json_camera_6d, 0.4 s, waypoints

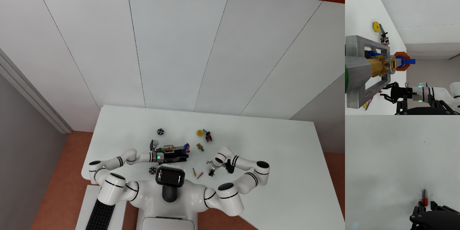R 258 386 1398, -3 51 86, -32 81 -49, 21. L 76 263 1274, 97 6 25, 25 -50 -83, 49. Camera 1423, 3 -51 -86
{"right": {"position": [0.258, 0.386, 1.398], "rotation": [0.946, 0.294, -0.139, -0.324, 0.808, -0.492], "gripper": 0.021}, "left": {"position": [0.076, 0.263, 1.274], "rotation": [-0.079, -0.862, 0.501, 0.246, -0.504, -0.828], "gripper": 0.049}}

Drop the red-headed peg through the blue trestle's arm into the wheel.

{"right": {"position": [0.256, 0.396, 1.414], "rotation": [0.946, 0.294, -0.136, -0.322, 0.809, -0.492], "gripper": 0.021}, "left": {"position": [0.076, 0.263, 1.274], "rotation": [-0.079, -0.862, 0.500, 0.247, -0.503, -0.829], "gripper": 0.050}}
